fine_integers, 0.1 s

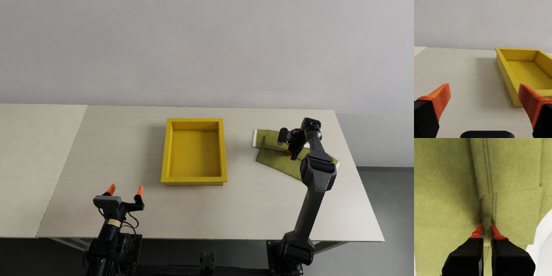R 468 -397 26, 5 7 -100, 95 -31 2, 11. L 178 298 173, 97 -3 -23, -2 -100 7, 100. Camera -138 0 996, 56 1 -83, 5 -100 2
46813,-39668,2562,-25177,-18254,-1253,1149,17816,29759,17319,24146,424,19101,9980

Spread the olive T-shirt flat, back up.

45444,-39009,9272,-26101,-18092,-2149,0,17819,29758,17347,24136,426,19110,9980
